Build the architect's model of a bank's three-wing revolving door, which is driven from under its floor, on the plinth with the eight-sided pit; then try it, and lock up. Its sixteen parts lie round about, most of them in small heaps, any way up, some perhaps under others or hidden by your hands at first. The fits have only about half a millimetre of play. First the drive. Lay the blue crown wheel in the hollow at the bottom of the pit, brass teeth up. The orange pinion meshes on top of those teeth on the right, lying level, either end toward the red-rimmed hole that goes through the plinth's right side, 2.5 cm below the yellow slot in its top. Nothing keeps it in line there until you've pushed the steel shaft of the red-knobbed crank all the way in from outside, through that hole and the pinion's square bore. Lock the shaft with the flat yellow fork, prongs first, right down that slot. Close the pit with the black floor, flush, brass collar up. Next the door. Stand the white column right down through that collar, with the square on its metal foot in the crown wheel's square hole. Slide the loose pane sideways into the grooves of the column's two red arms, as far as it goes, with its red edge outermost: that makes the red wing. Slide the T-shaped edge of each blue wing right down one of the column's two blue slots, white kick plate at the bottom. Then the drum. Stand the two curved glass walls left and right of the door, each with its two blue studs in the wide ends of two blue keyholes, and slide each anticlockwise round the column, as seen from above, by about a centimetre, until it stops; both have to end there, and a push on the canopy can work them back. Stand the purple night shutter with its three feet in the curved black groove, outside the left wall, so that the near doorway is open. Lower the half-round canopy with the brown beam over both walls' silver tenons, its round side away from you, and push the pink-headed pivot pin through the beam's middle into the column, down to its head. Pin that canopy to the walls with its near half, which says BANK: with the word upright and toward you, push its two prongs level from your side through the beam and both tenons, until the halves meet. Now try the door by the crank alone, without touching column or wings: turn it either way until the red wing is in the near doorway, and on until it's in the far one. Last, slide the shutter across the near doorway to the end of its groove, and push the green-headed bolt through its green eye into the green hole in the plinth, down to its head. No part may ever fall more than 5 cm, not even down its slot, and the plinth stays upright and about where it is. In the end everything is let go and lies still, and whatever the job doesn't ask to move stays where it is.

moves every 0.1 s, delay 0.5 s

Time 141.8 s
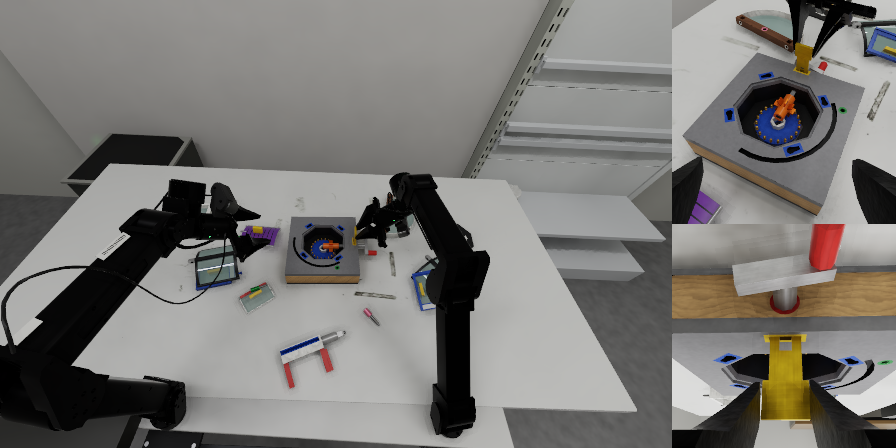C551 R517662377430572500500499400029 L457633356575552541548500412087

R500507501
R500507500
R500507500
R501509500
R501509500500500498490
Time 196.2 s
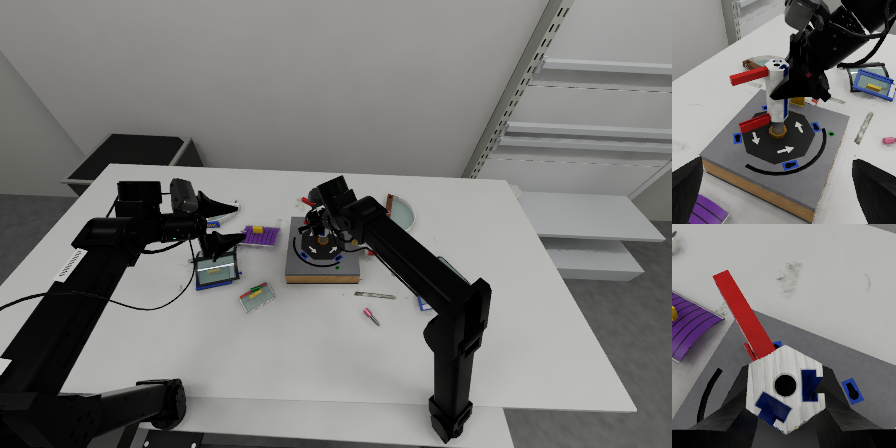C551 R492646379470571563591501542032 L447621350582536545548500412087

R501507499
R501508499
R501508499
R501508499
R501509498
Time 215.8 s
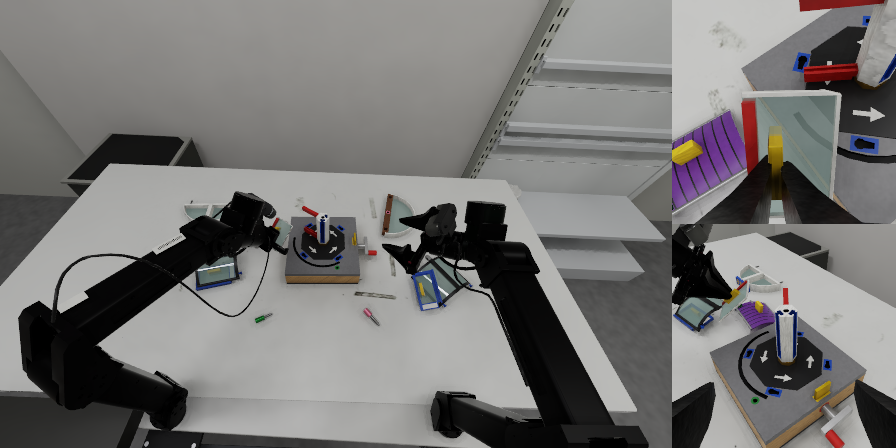C551 R532623349424539552557502582087 L461648367530569565584513447008

L505494541517500484493
L505497541519501484493
L502504536520502485493
L500508531521503485493
L500501518515502490493
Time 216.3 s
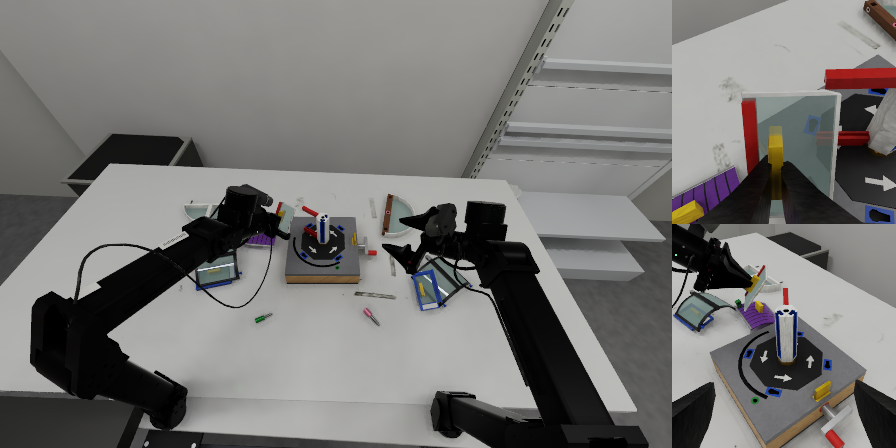C551 R532623349424539552557502582087 L463645380541552575586505449008

L500499510515503491493
L499502506519503490493
L497506504513502492493
L503498497511502494493
L508493492511502495493
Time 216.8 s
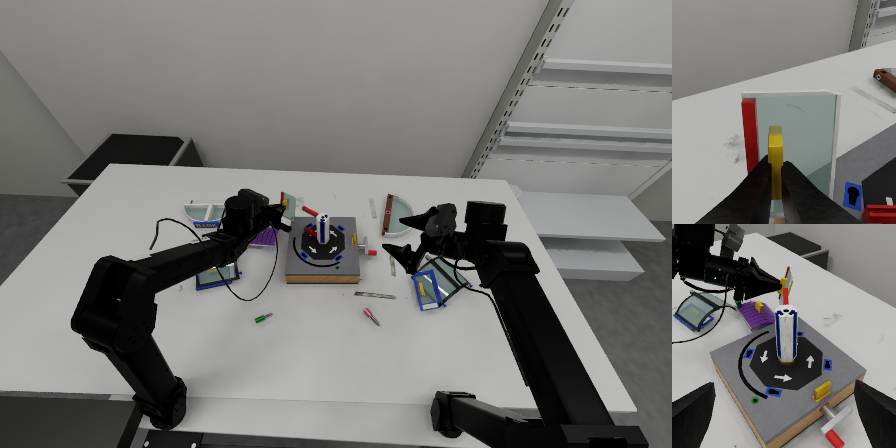C551 R532623349424539552557502582087 L463653394550525583586499449008

L509500490509502496493
L506500492507501496493
L503496496506501497493
L504496497504500498493
L506496496
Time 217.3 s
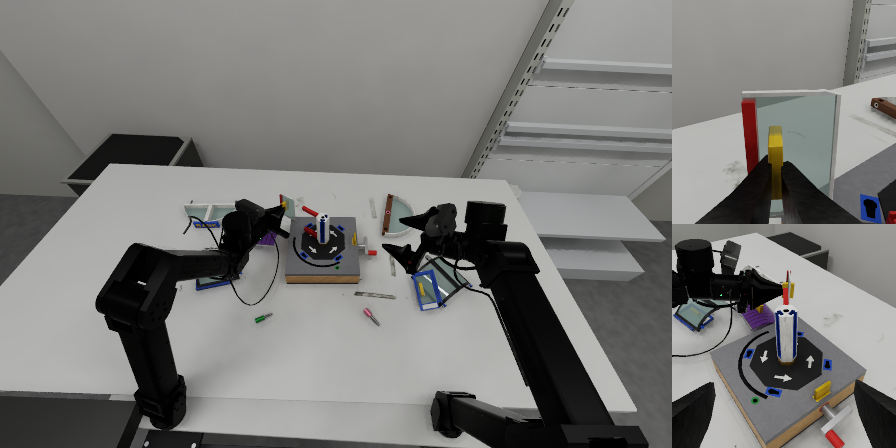C551 R532623349424539552557502582087 L464656394555504584584500445008

L507497496
L506497496
L505497496
L503496498
L500496500
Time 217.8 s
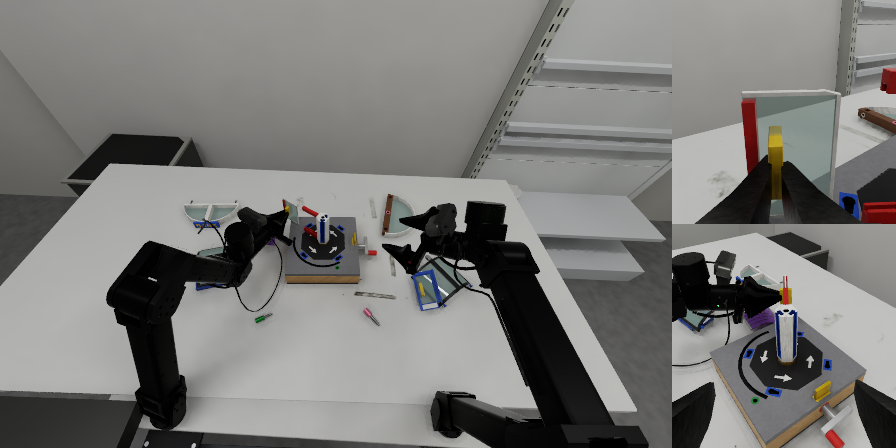C551 R532623349424539552557502582087 L467657391556498583583501444008

L499495500
L499495500
L499496500
L499497500
L499497500
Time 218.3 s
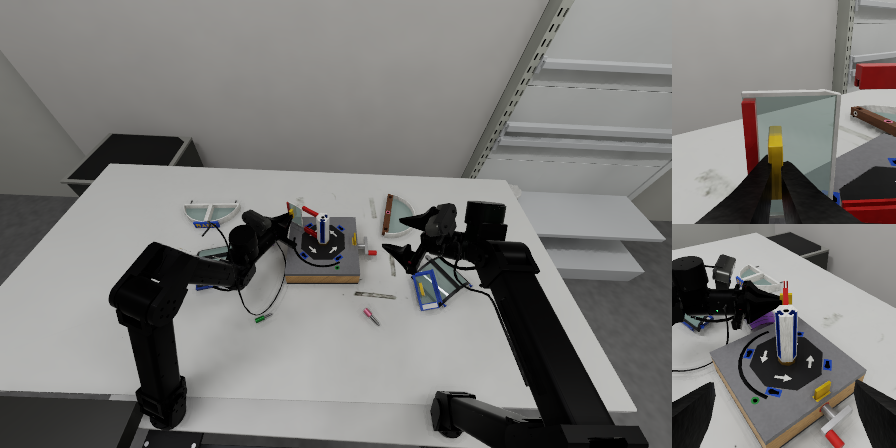C551 R532623349424539552557502582087 L469657390556498583583501444008

hold
hold
hold
hold
hold
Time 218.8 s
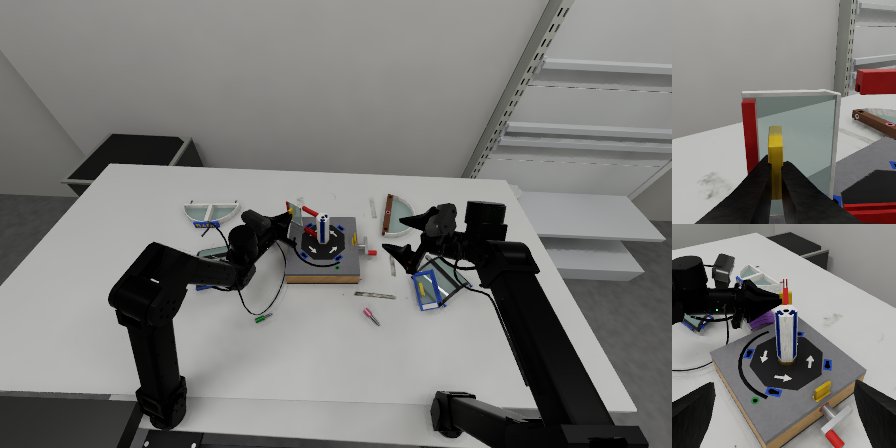C551 R532623349424539552557502582087 L469656390556497583583501444008

L502500499
L503500498
L504500498499501500493
L503499498
L503500498
L504502498
L503503498
L503503498
